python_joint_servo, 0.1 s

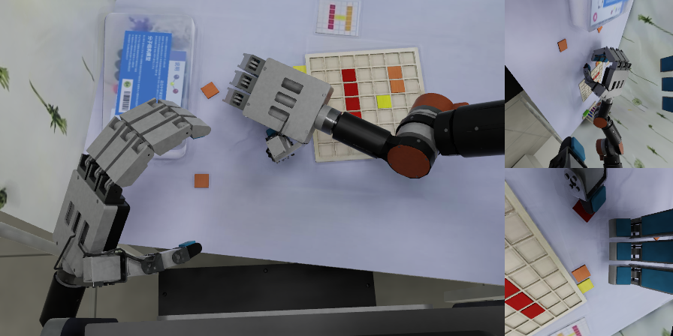R joints -41 92 148 52 -85 -41 -42, 440 -5 12, 24 -17 -95, -88 -46 -14, 18, tips -100 -69 133, -90 -98 127, -66 -115 124, -40 -130 120. L joints -38 -111 -82 111 -131 -68 -63, 241 126 185, 16 -77 -62, 97 0 26, 141, tips -105 37 147, -155 202 129, -125 219 128, -94 233 128. Camera 85 36 907, 28 -1 -96, -4 -100 0
right.servo_j([-0.719, 1.612, 2.585, 0.905, -1.489, -0.710, -0.726])
right.gripper.move(0.018)
right.move_thumb(-0.100, -0.069, 0.133)
right.move_index(-0.090, -0.098, 0.127)
right.move_middle(-0.066, -0.115, 0.124)
right.move_ring(-0.040, -0.130, 0.120)
left.servo_j([-0.659, -1.945, -1.438, 1.945, -2.280, -1.181, -1.093])
left.gripper.move(0.141)
left.move_thumb(-0.105, 0.037, 0.147)
left.move_index(-0.155, 0.202, 0.129)
left.move_middle(-0.125, 0.219, 0.128)
left.move_ring(-0.094, 0.233, 0.128)

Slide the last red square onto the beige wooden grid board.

right.servo_j([-0.718, 1.607, 2.555, 0.918, -1.392, -0.758, -0.764])
right.gripper.move(0.020)
right.move_thumb(-0.101, -0.069, 0.133)
right.move_index(-0.090, -0.097, 0.126)
left.gripper.move(0.142)
left.move_middle(-0.125, 0.218, 0.128)
left.move_ring(-0.094, 0.234, 0.127)
